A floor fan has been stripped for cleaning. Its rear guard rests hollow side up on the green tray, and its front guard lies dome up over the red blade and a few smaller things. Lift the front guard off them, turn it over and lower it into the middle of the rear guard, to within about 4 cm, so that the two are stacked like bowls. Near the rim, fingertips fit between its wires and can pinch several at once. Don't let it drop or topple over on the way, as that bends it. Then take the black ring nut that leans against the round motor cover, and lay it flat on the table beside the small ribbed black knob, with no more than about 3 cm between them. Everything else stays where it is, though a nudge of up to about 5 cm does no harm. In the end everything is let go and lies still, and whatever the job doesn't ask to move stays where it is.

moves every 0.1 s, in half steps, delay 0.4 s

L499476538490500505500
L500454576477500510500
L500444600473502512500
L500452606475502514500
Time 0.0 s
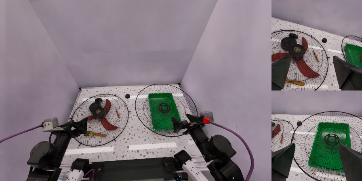C548 R559619317472504596596511528090 L423626314497505600593464505088

L497466588481502515500
L497466544493502512500
L495462544497502512500
L494466552497502512500
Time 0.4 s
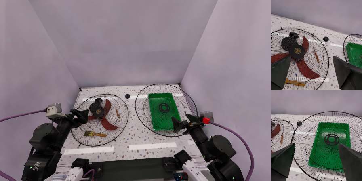C548 R559619317472504596596511528089 L424621329497520598594468510088

L494466574491504511500
L493476562493502510500
L493496564489502509460
L495502562489504509460
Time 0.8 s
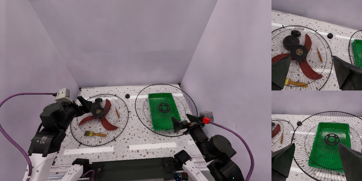C548 R559619317472504596596511528089 L424618339496527596596473511088

L497478570493506510460
L496474556499504508485
L496492558495506508489
L496502556493506508500
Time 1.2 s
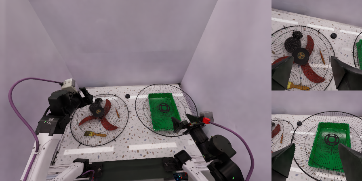C548 R559619317472504596596511528089 L423622352495538593597478514047

L494498574493506508500
L498496558496506506500
L496508556494506506500
L496508554494506506500
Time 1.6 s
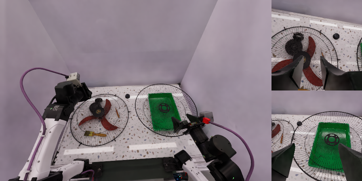C548 R559619317472504596596511528089 L423623362495543590597482514035

L493506570495506508500
L494502556498506506500
L494516554494506506500
L494516554494506506500
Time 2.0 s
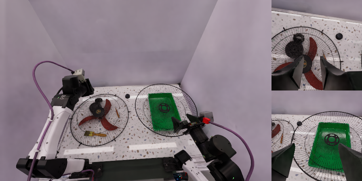C548 R559619317472504596596511528089 L422628372495548587598485514035

L493516568496506506500
L494512552498506506500
L492526548494506506500
L492524548494506506500
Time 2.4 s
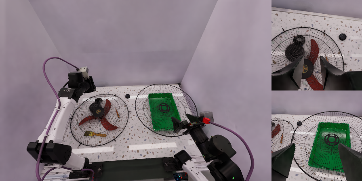C548 R559619317472504596596511528089 L422633380495553585598487513035

L491524562496506506500
L492518548498506504500
L491534543494506504500
L491534543494506504500
